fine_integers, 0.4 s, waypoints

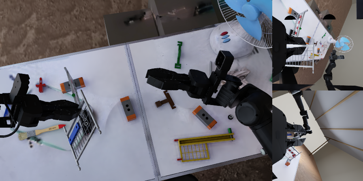R 438 -126 331, 37 90 24, 80 -18 -57, 24. L 443 121 240, -10 -80 -59, -94 -13 33, 10. Camera 150 21 1112, 32 -11 -94, -33 -94 0
43778,-12648,33115,-13625,-3799,-11225,2404,44299,12129,24014,18216,-13427,5659,1011

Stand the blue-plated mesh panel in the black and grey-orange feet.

44746,-13313,37080,-11842,-3387,-11780,2372,45607,6518,29643,16513,-11233,6826,0
